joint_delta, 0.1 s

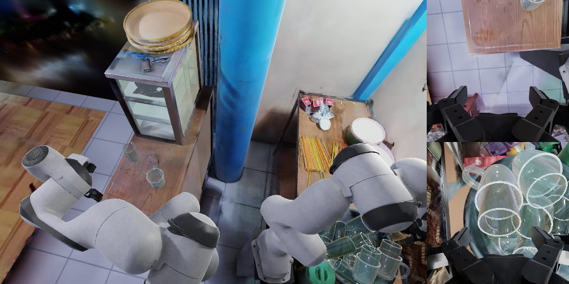R joints -52 8 -27 -131 -20 125 86, 24 -694 182, -37 11 -92, 29 96 0, 85. L joints 45 -46 26 -153 19 110 27, 91 538 335, 2 2 -100, -26 -97 -2, 85. Camera -199 47 1207, 54 3 -84, 5 -100 0

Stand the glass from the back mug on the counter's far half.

R488519490474491548497500
